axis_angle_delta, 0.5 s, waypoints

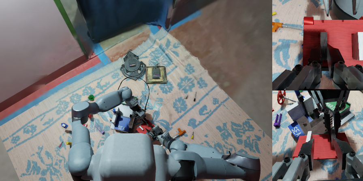R 237 -107 254, 52 55 -65, 66 -74 -11, 32. L 274 -99 206, -64 -53 -56, -66 75 4, 9. Camera 48 -24 1555, 35 0 -94, 0 -100 0

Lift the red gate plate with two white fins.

right position: -0.6 0.4 0.1; rotation: -0.61 -0.52 0.60 3.0; gripper: 3.3
left position: 1.4 -1.0 0.9; rotation: -0.07 0.47 0.88 2.6; gripper: 0.0
